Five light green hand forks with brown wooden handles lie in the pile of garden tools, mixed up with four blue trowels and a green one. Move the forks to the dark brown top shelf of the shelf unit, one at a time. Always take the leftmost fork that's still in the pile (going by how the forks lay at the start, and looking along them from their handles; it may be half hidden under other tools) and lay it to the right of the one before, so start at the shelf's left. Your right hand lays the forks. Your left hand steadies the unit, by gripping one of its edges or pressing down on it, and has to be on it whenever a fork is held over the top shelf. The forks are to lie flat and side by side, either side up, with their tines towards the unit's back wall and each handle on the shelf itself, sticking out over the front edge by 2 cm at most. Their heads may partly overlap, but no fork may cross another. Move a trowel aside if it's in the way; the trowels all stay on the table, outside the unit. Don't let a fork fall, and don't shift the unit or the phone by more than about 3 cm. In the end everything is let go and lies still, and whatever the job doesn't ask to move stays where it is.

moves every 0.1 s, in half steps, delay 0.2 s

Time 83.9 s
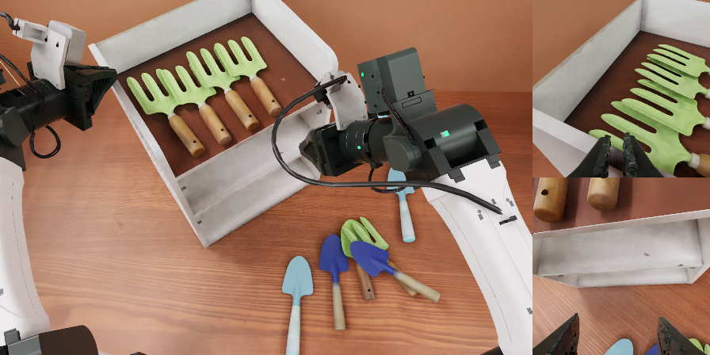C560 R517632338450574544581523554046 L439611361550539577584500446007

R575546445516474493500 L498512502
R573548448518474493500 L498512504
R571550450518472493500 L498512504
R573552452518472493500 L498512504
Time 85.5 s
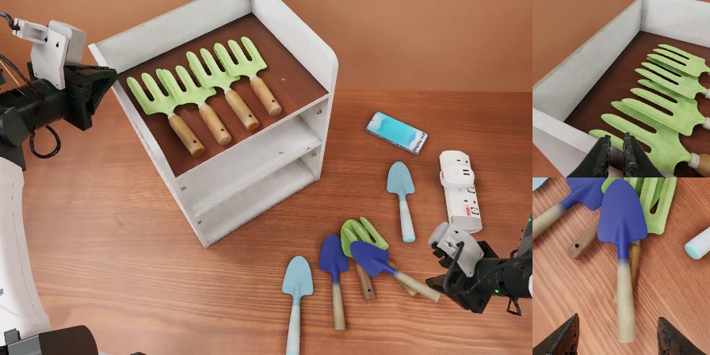C560 R572681301457586528562506578046 L439611361550539577584501446007

R502498506508498500500 L498512504
R504498506506500500500 L498512504
R502498506 L498512502
R500496506 L498512504
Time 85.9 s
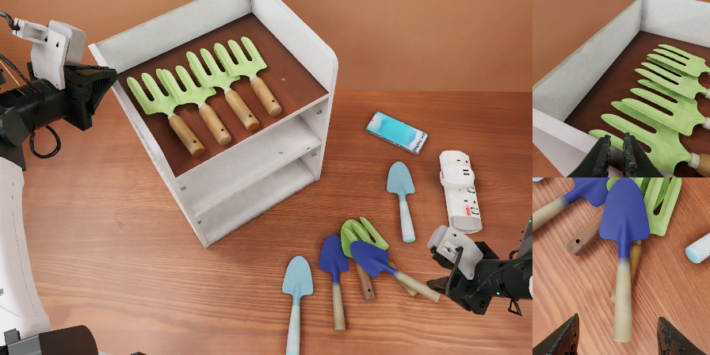C560 R572682301457586528558503581046 L439611361550539577584501446007

R500496504 L498512504
R500496504 L498512504
R500498504 L498512504
L498512502
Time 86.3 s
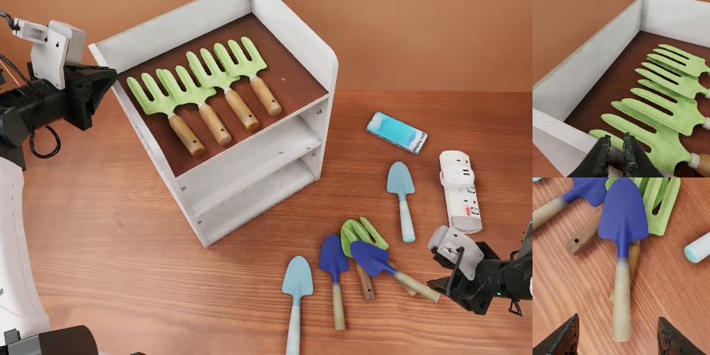C560 R573682301457586528558502581046 L439611361550539577584501446007

L498512502
L498512504
L498512504
R498542500500502500488 L498512502
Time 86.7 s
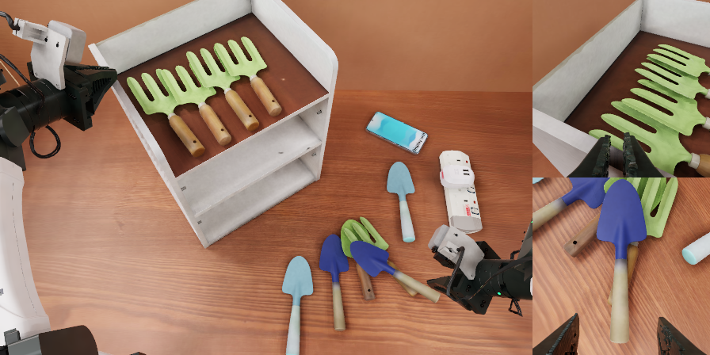C560 R573681302456585529558502581046 L439611361550539577584501446007

R496588502500502500488 L498512502
R492600494496502502493 L498512504
R489592489490502507500 L498512504
R491554490490502507500 L498512504
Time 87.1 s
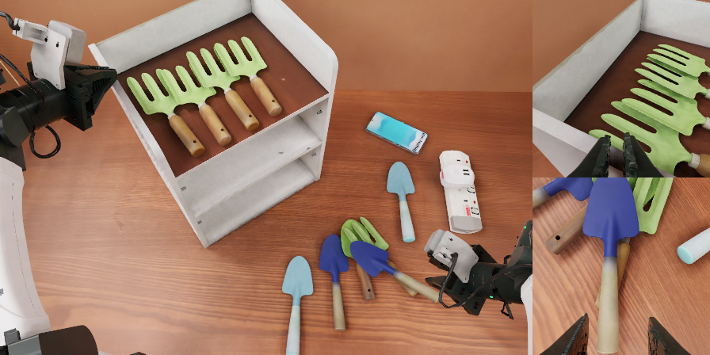C560 R573690303459585533558496581035 L439611361550539577584501446007

R492526492490502505500 L498512502
R496508498494502502500 L498512502
R498506500 L498512504
R498506498 L498512504
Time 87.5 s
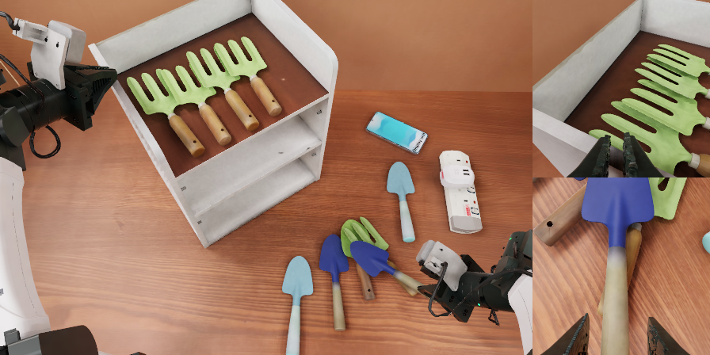C560 R573698302457585531558499581034 L439611361550539577584501446007

R498506498 L498512504
R498506498 L498512504
R498504498 L498512502
L498512502
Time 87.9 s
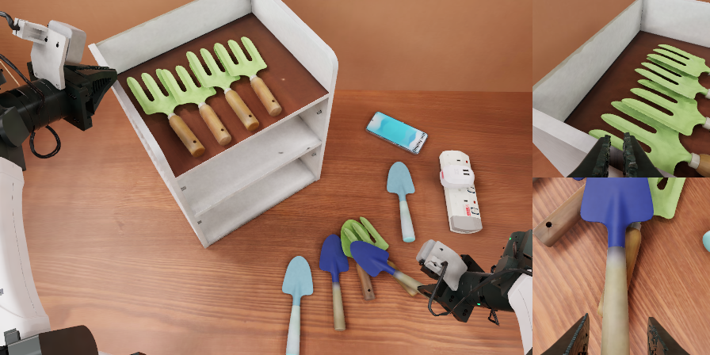C560 R573698302457585531559500581034 L439611361550539577584501446007

L498512504
R500512498 L498512504
R500524498 L498512504
R498532496 L498512502
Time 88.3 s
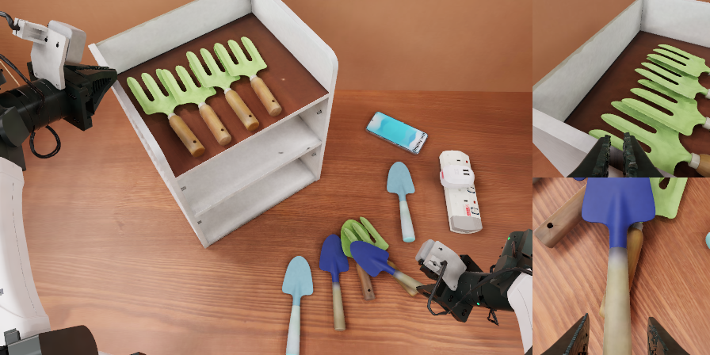C560 R572699302457585531559501580034 L439611361550539577584501446007

R498534494 L498512504
R498530494 L498512504
R500526496 L498512502
R500518496 L498512504
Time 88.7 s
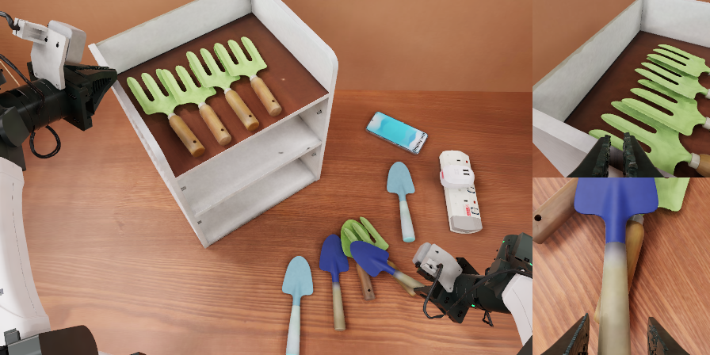C560 R572703302457585531559501581034 L439611361550539577584501446007

R500514496 L498512504
R500508496 L498512502
R500504498 L498512504
R502502498500500500465 L498512504
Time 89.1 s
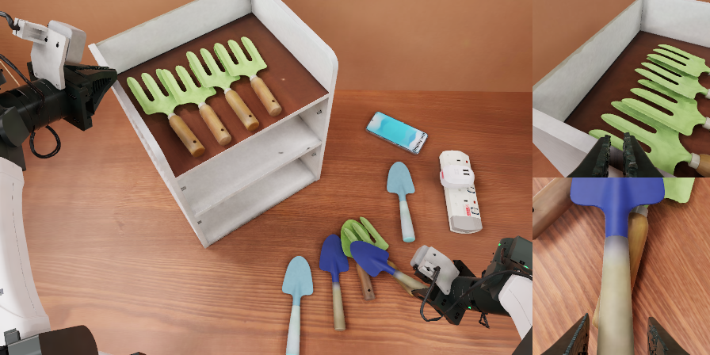C560 R572706302457585530559501581034 L439611361550539577584501446007

R502502498500500500466 L498512504
R502502498500500500481 L498512504
R502502498500500500481 L498512504
R500502498500500500481 L498512502
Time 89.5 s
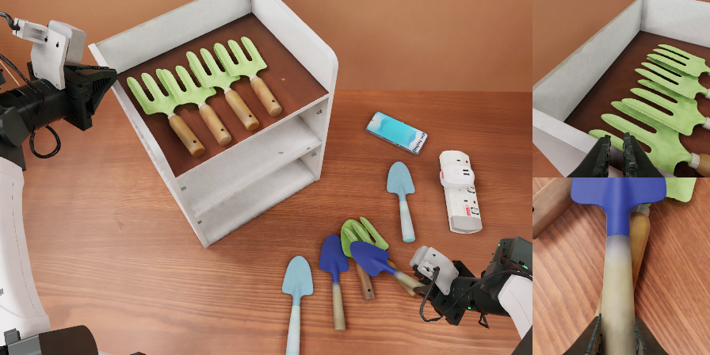C560 R572707302457585530559502581019 L439611361550539577584501446007

R500488498 L498512502
R500474498 L498512504
R502448502 L498512504
R509424512506500496490 L498512504
R518432525512500491490 L498512504
R518454525513500491490 L498512502
R511474515508500494490 L498512504
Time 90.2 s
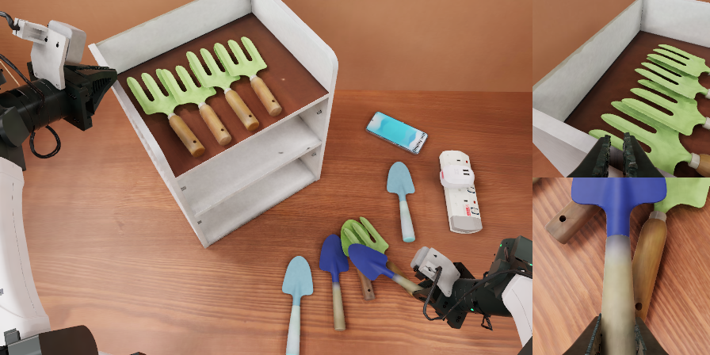C560 R570701299454585527559506580019 L439611361550539577584501446007

R509478513506500496490 L498512504
R509478513508500496490 L498512504
R511478513508500496490 L498512502
R509482512506500496490 L498512502
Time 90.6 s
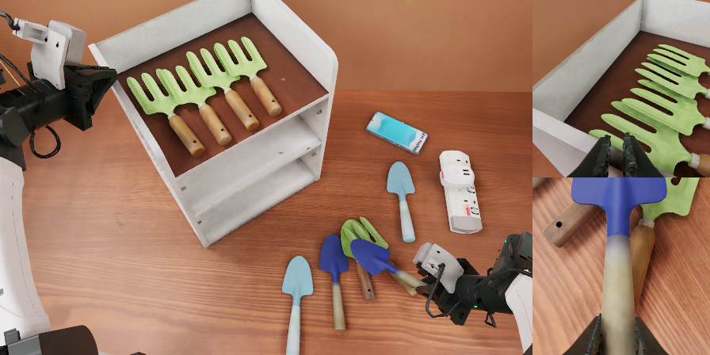C560 R571699300455585528559504580019 L439611361550539577584501446007

R504488508 L498512502
R502496504 L498512504
L498512504
L498512504
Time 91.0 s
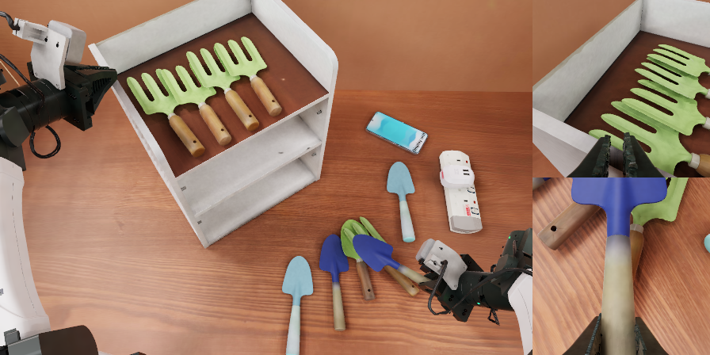C560 R572697302457585531559501580019 L439611361550539577584501446007

L498512502
R522500495500502500490 L498512504
R543502487500506502490 L498512504
R577504477500510502490 L498512504
R594510468500510504490 L498512502
R606510466504508504490 L498512502
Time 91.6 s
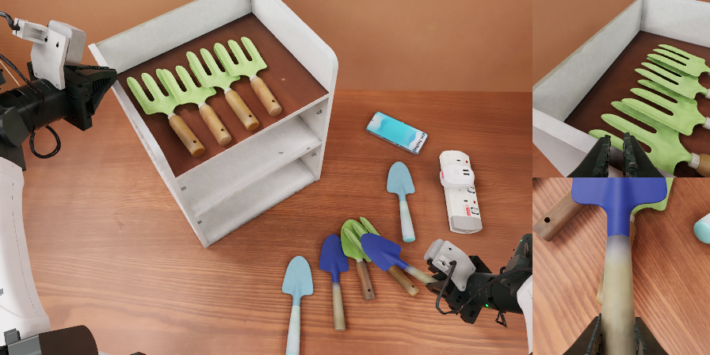C560 R577696300458585532563502578019 L439611361550539577584501446007

R608512465506506504490 L498512504
R602522466506504502490 L498512504
R596532466504504502490 L498512502
R557556477 L498512502
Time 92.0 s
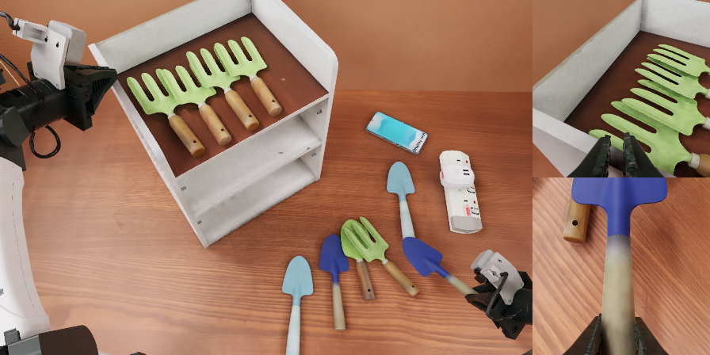C560 R595697295459584537572504569019 L439611361550539577584501446007

R525578484 L498512504
R500572492500492502490 L498512504
R483560487498496508490 L498512502
R477540485496498508490 L498512502
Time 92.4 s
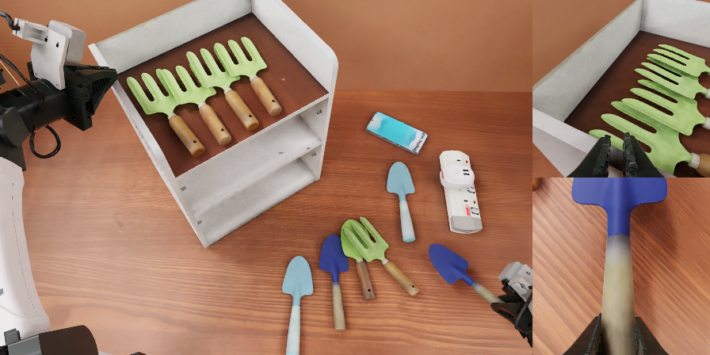C560 R608704293462584540573501568019 L439611361550539577584501446007

R479528487496498508490 L498512504
R479520487496498508490 L498512504
R479520487496500508490 L498512504
R479520487496500508490 L498512504
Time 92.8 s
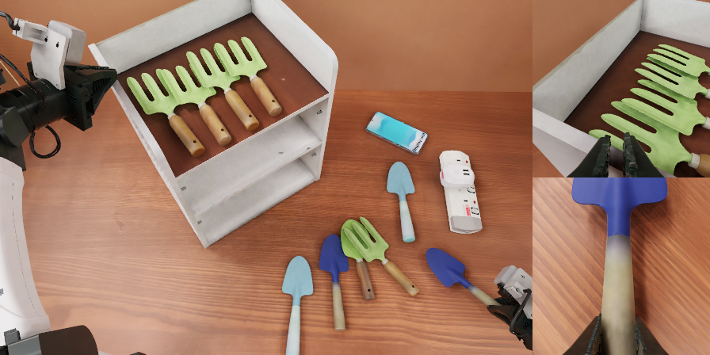C560 R608708293462584539572501569019 L439611361550539577584501446007

R481520487496500508490 L498512502
R483516491498500506490 L498512504
R492510494 L498512504
R496504496 L498512502
L498512504
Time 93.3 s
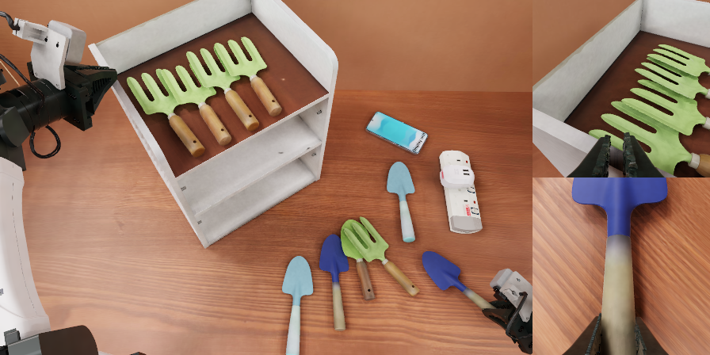C560 R605710291459583538572504569019 L439611361550539577584501446007

L498512504
R498500502500500500529 L498512502
R498500502500500500529 L498512504
R498500500500500500522 L498512504
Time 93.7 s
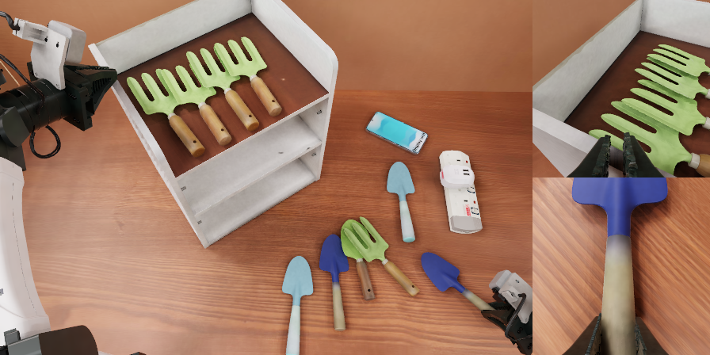C560 R605711291459583538572504569022 L439611361550539577584501446007

L498512504
L498512502
L498512502
R500486502 L498512504
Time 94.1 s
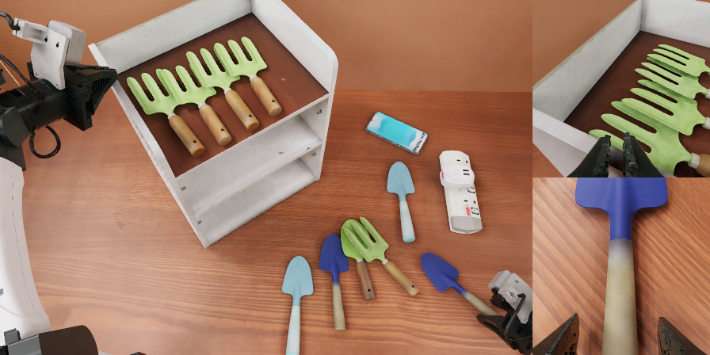C560 R605711291459583538572504569047 L439611361550539577584501446007

R500472502 L498512504
R502450502 L498512504
R510430505 L498512502
R523402511506502492500 L498512504
R525384513509504489500 L498512504
R497388524511506489500 L498512502
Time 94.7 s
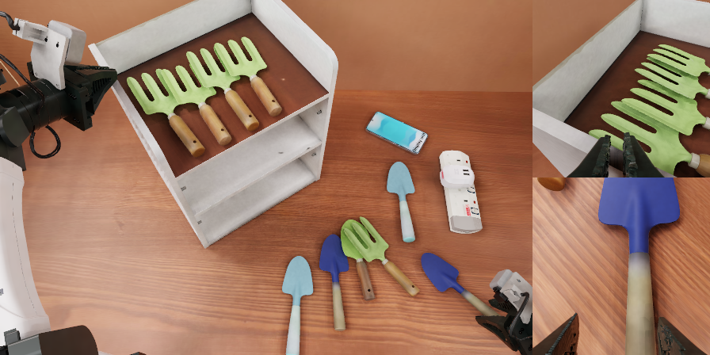C560 R602705290454581536572510569047 L439611361550539577584501446007

R468398534515510491500 L498512504
R429430546514512497500 L498512502
R399458552512512503500 L498512504
R379480551509516510500 L498512504
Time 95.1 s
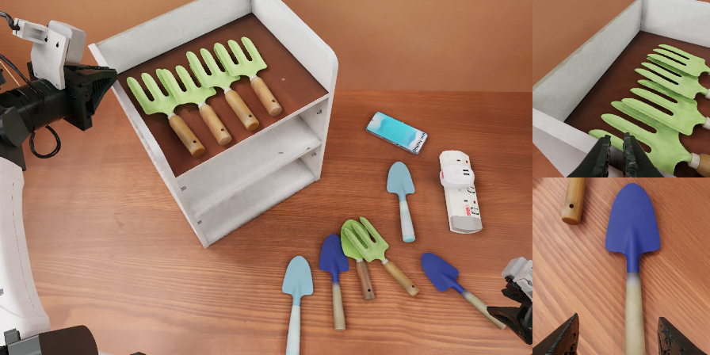C560 R600690292459582540573503568047 L439611361550539577584501446007

R377484549507520514500 L498512502
R375484550505522516496 L498512502
R374486546503524520500 L498512504
R415490527497524520500 L498512504
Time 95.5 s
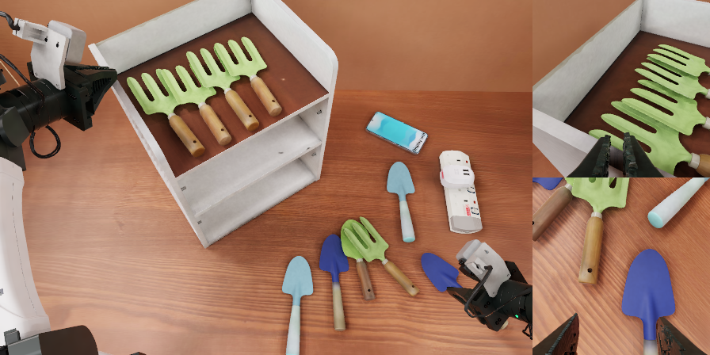C560 R581687301462580546572495569046 L439611361550539577584501446007

R458492506491524521500 L498512504
R490496501491518513500 L498512504
R496496500496510506500 L498512504
R498496500498506502500 L498512502
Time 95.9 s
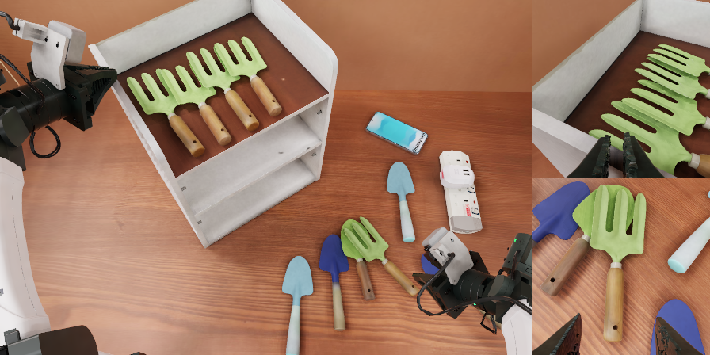C560 R569686305460577550577499564044 L439611361550539577584501446007

R498496500 L498512502
R498496500 L498512504
L498512504
L498512504
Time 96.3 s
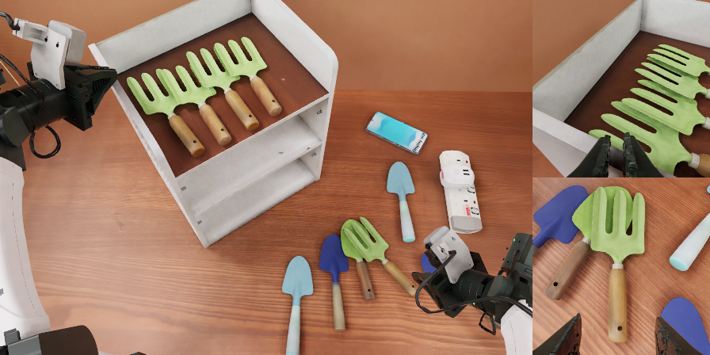C560 R568686305460577550579501561044 L439611361550539577584501446007

L498512502
L498512502
R492518508504498504500 L498512504
R483536517510498507500 L498512504
R473562518509498513492 L498512504
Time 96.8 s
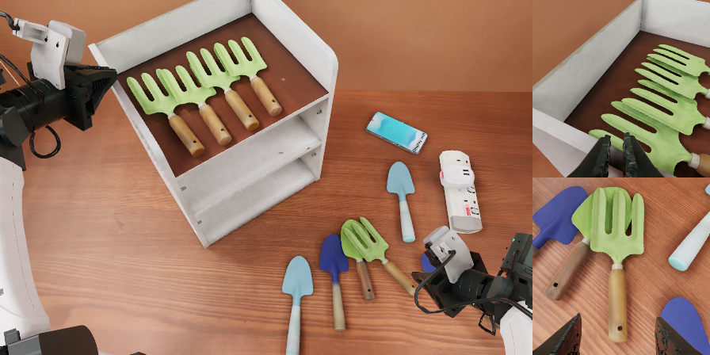C560 R569686306461577551580500561044 L439611361550539577584501446007

R463576514507500520492 L498512502
R468576504501500520500 L498512504
R476568493495500518500 L498512504
R484540493495500512500 L498512504
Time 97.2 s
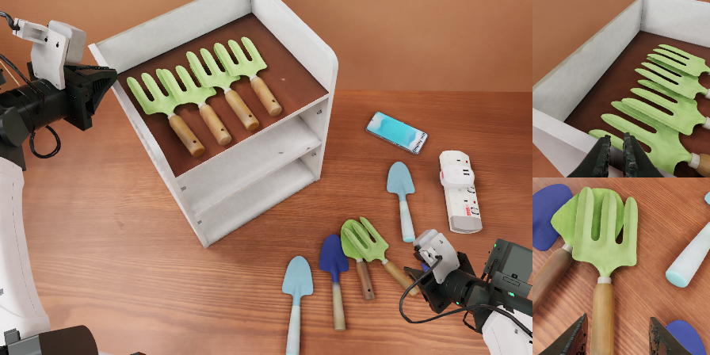C560 R567694310461572557579494561036 L439611361550539577584501446007

R486518495497498510500 L498512502
R490502499498498508500 L498512504
R492500500498498506500 L498512504
R492498500500498506500 L498512504
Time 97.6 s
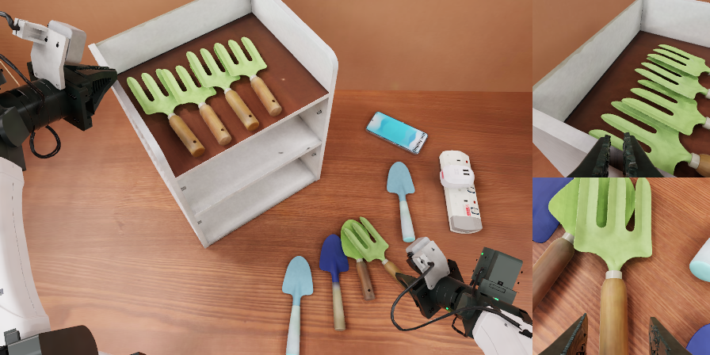C560 R565703309459571556580498560036 L439611361550539577584501446007

R492498500500498506500 L498512504
R494498500 L498512504
L498512502
L498512504
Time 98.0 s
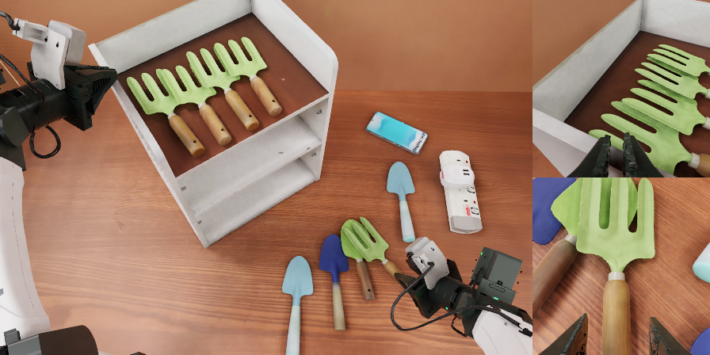C560 R564703309457571556579500561036 L439611361550539577584501446007

L498512504
L498512504
R502512502 L498512504
R504526502 L498512502
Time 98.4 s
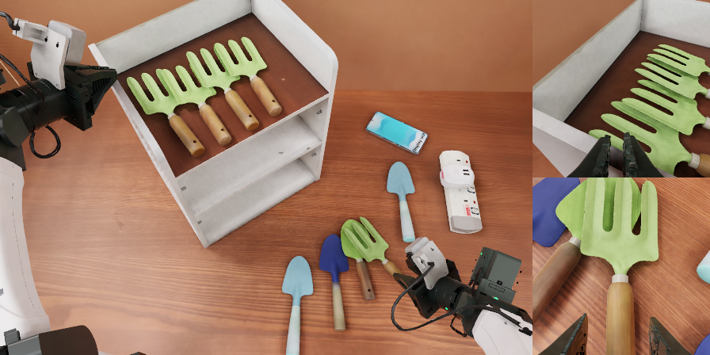C560 R564703309456570556579501561036 L439611361550539577584501446007

R502536496 L498512504
R497538490 L498512504
R498532492 L498512502
R500530494 L498512502
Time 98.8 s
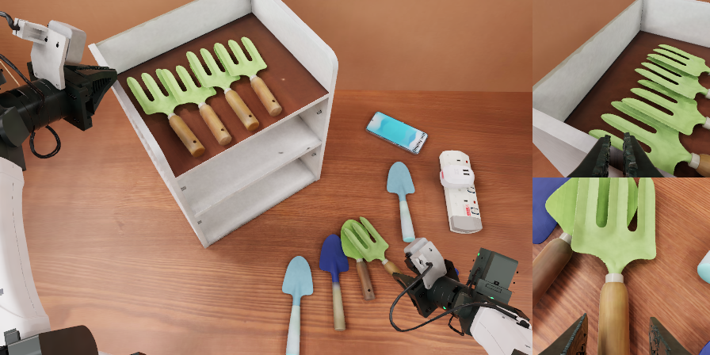C560 R564706310456570557579500561036 L439611361550539577584501446007

R500524494 L498512504
R500518492 L498512504
R500510494 L498512502
R500506496 L498512504
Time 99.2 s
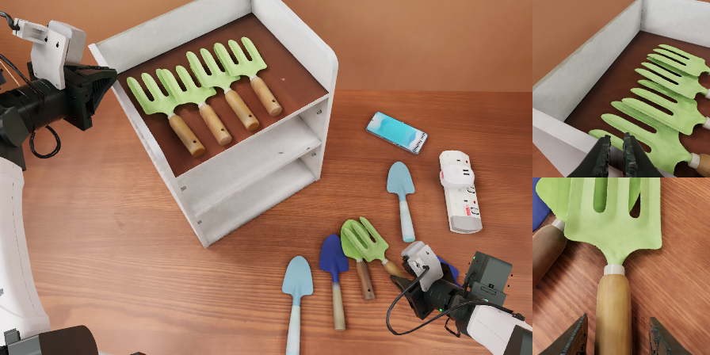C560 R564711310456570556579501561036 L439611361550539577584501446007

R502504496498500500464 L498512504
R502504496498500500464 L498512504
R502504496498500498480 L498512502
R500504496498500498480 L498512502
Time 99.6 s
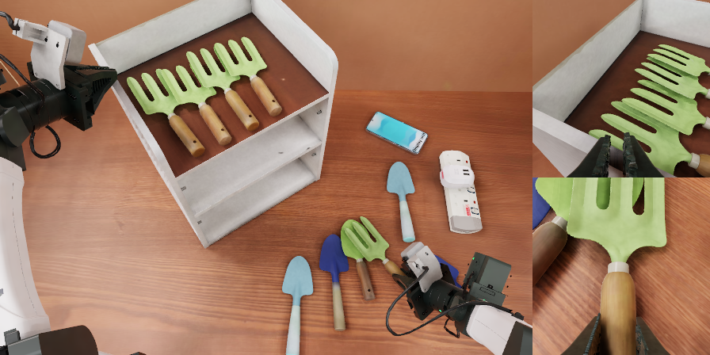C560 R564711310456570556579501561020 L439611361550539577584501446007

R502504496498500498480 L498512504
R502490496 L498512504
R502474496 L498512502
R504444502 L498512502
R511416517508500494490 L498512504
R518394533515500491490 L498512504
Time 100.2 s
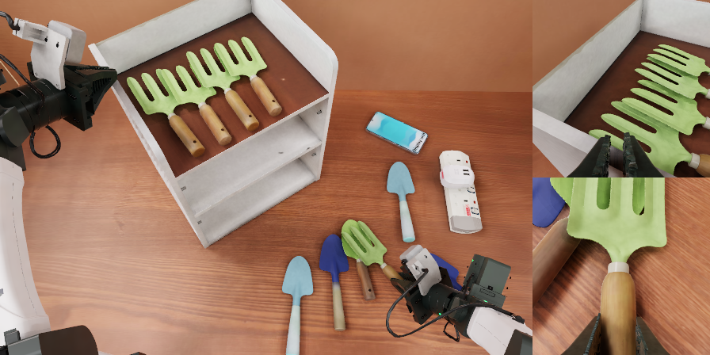C560 R562710306453572552579507561020 L439611361550539577584501446007

R518386535517500491490 L498512502
R516418529515500491490 L498512504
R514446527515500491490 L498512504
R509470519510500493490 L498512502
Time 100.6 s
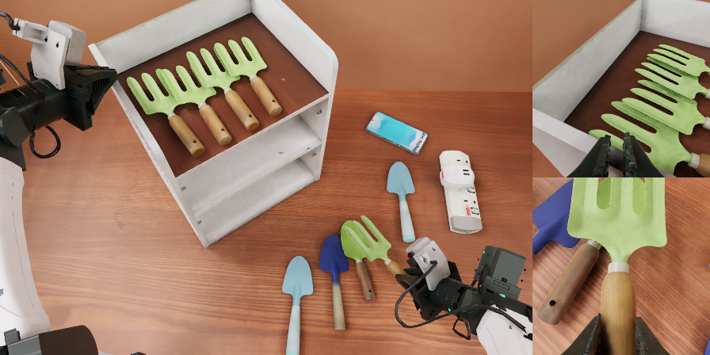C560 R562698307454572552579507561020 L439611361550539577584501446007

R509476515508500496490 L498512502
R511476517508500496490 L498512504
R511476517508500496490 L498512504
R507480514508500496490 L498512504
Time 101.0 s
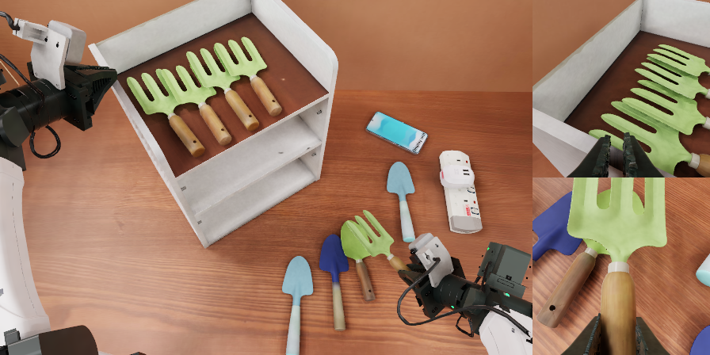C560 R563696308454571553579505561020 L439611361550539577584501446007

R504488508506500496490 L498512502
R502494504 L498512502
R502498502 L498512504
L498512504
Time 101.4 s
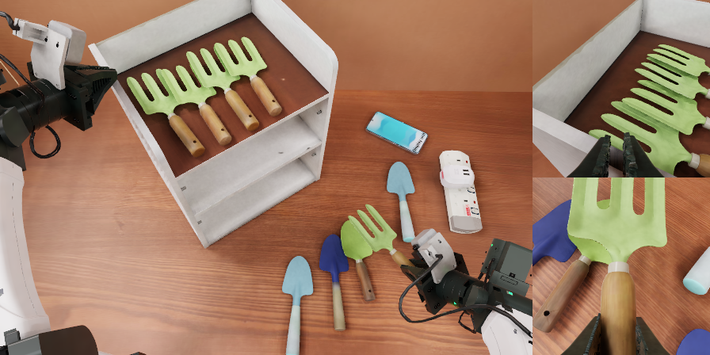C560 R564693309455570556579502561020 L439611361550539577584501446007

L498512504
R490476507 L498512504
R479454511502502500490 L498512504
R459420520502504502490 L498512504
R447400525500508506490 L498512504
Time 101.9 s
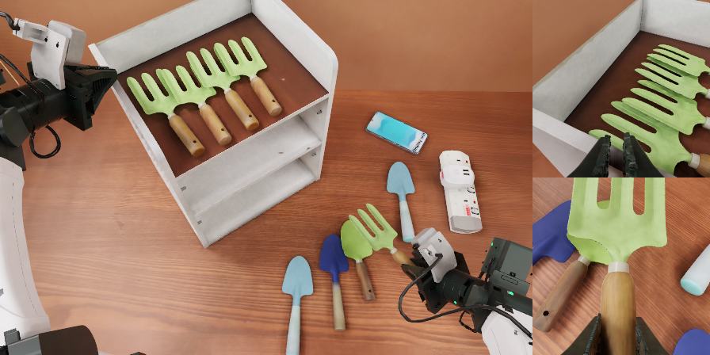C560 R563691310456570556579500562020 L439611361550539577584501446007

R444390527498514508490 L498512502
R446388527496518508490 L498512504
R448392527494520508490 L498512504
R450394529494522506490 L498512504
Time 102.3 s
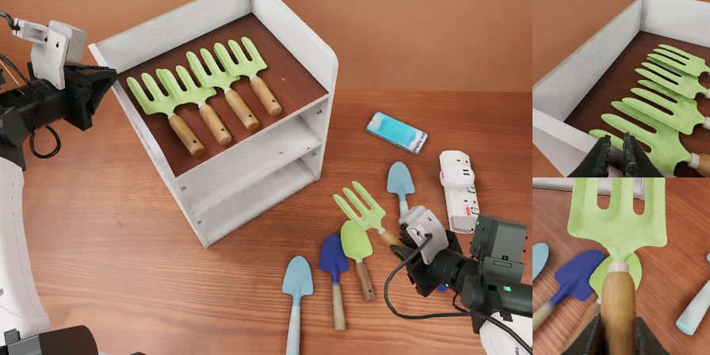C560 R555676314455568558577497564020 L439611361550539577584501446007

R452394529496522506490 L498512502
R452398533494522504490 L498512504
R454400535494522504490 L498512504
R454400539494522504490 L498512504
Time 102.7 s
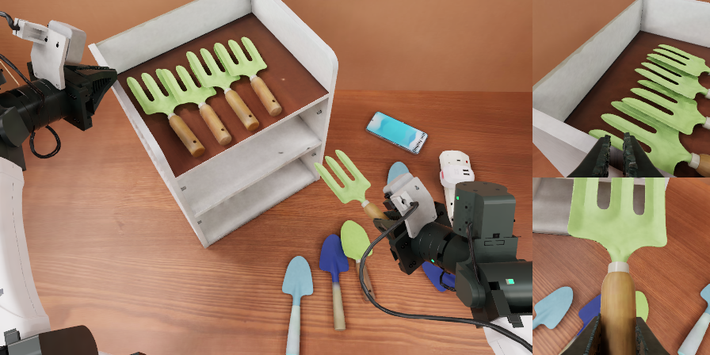C560 R543652318455565561579497561020 L439611361550539577584501446007

R451404549496522504490 L498512502
R445408559498522502490 L498512504
R443428578498520502490 L498512504
R439444592498518500490 L498512504
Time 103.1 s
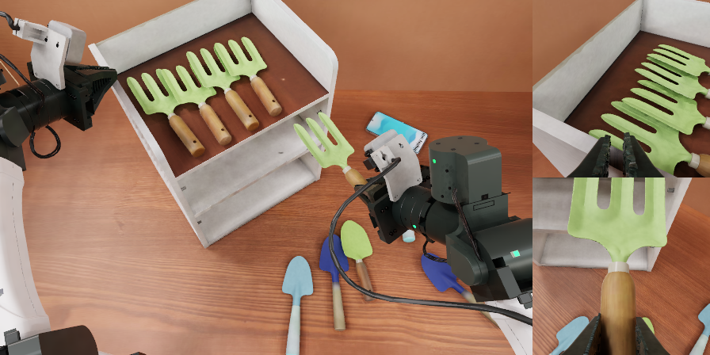C560 R532633324456564563581499558020 L439611361550539577584501446007

R440470608496516500490 L498512504
R439490616494514498490 L498512502
R441506620494512498490 L498512504
R439514622496508498490 L498512504
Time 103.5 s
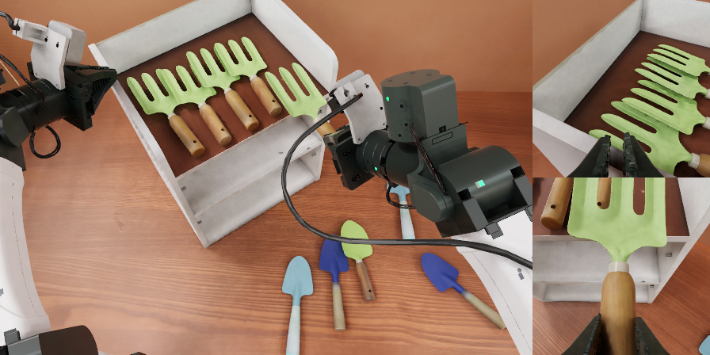C560 R520621339457563565583500555020 L439611361550539577584501446007

R441520622496508498490 L498512504
R441524620496506498490 L498512504
R460538603498506498490 L498512502
R479552585 L498512504
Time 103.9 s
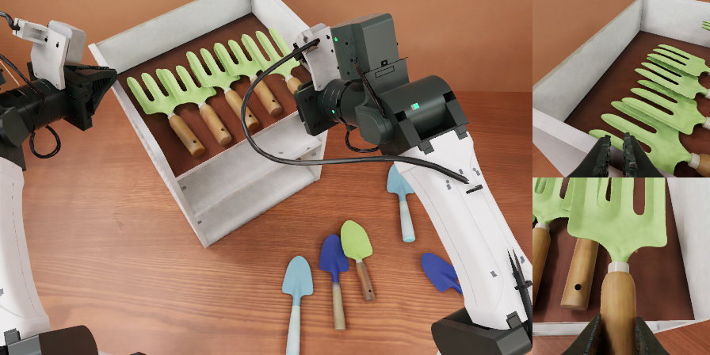C560 R510621359459564565585500553020 L439611361550539577584501446007

R495554550 L498512504
R500544532 L498512504
R505540516 L498512504
R510532503494504496490 L498512504
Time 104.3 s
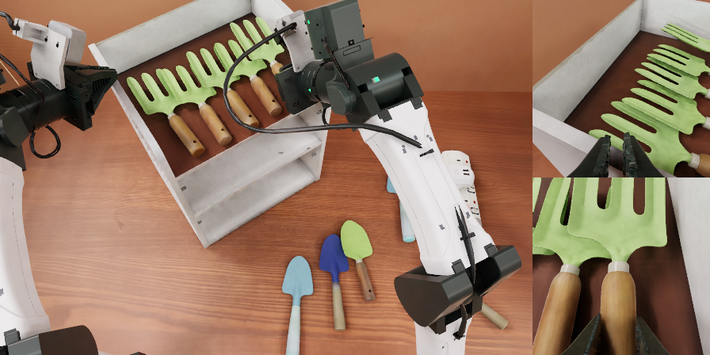C560 R505626370459564565585500553020 L439611361550539577584501446007

R512518499496504496490 L498512502
R512518499496504496490 L498512502
R512518499496504496490 L498512504
R512518499496504498490 L498512504
R510518501496504498490 L498512504
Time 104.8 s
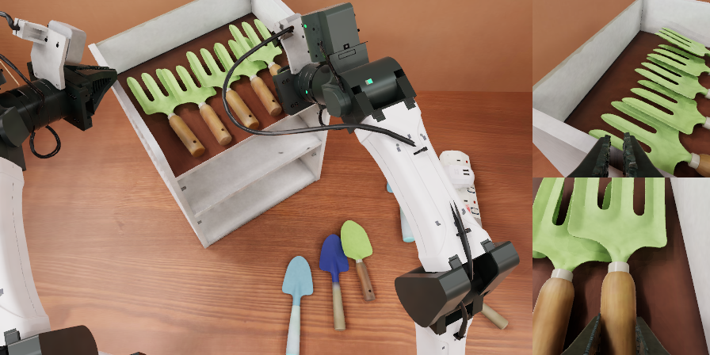C560 R504629372459563566585500553020 L439611361550539577584501446007

R508518504496502496490 L498512504
R506516504 L498512504
R506516504 L498512502
R504516504 L498512502
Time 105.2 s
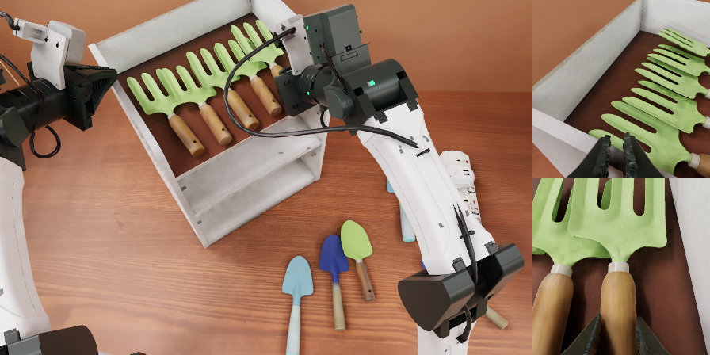C560 R504629372459563566585500553020 L439611361550539577584501446007

R504516504 L498512502
R504514504 L498512504
R504514504496502498514 L498512504
R504514504 L498512504
R502514504496502498496 L498512504
R492502504502500500487 L498512504
R490502503 L498512504
